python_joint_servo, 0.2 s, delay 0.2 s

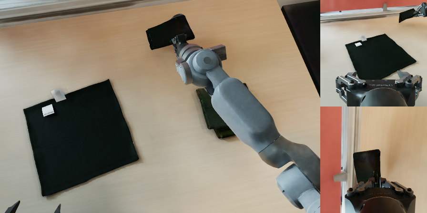R joints -29 81 -5 67 114 19 45, 757 -97 101, 77 8 -63, -63 -7 -77, 12. L joints 129 -71 -73 -136 -28 32 30, 295 343 166, 77 -21 -60, -26 -97 1, 102. Camera 109 75 1003, 42 -8 -90, -19 -98 0
right.servo_j([-0.511, 1.416, -0.085, 1.176, 1.989, 0.335, 0.786])
right.gripper.move(0.012)
left.servo_j([2.248, -1.242, -1.283, -2.367, -0.487, 0.552, 0.532])
left.gripper.move(0.102)

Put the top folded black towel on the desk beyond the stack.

right.servo_j([-0.612, 1.336, -0.137, 1.319, 2.021, 0.403, 0.830])
right.gripper.move(0.000)
